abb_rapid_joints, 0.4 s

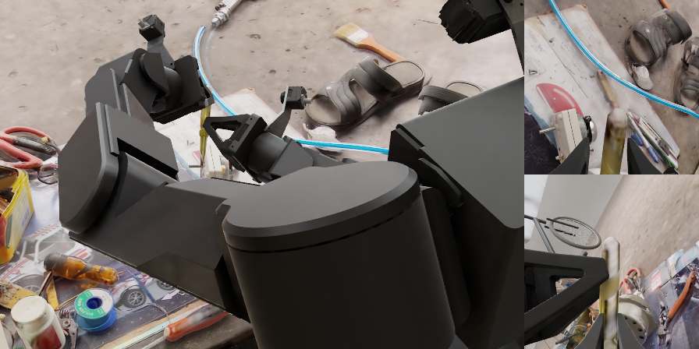R joints -25 -4 20 -55 -64 8 -4, 605 -5 149, 94 35 -2, 16 -48 -86, 9. L joints 58 -3 -47 29 68 -22 -49, 642 -5 169, 29 -69 -66, -52 -69 50, 26. Camera -296 421 945, 65 -37 -67, -49 -87 0
T_ROB_R: MoveAbsJ [-24.6,-4.3,20.0,-55.4,-63.7,8.0,-3.8], vmax, fine, tool0;
T_ROB_R: g_MoveTo 8.6;
T_ROB_L: MoveAbsJ [57.5,-3.4,-46.6,28.8,68.3,-22.5,-49.1], vmax, fine, tool0;
T_ROB_L: g_MoveTo 25.9;

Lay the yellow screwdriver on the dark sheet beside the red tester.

T_ROB_R: MoveAbsJ [-24.6,-4.3,20.1,-55.4,-63.7,7.9,-3.8], vmax, fine, tool0;
T_ROB_R: g_MoveTo 3.3;
T_ROB_L: MoveAbsJ [58.2,-2.1,-47.2,26.1,67.6,-23.6,-48.4], vmax, fine, tool0;
T_ROB_L: g_MoveTo 16.2;
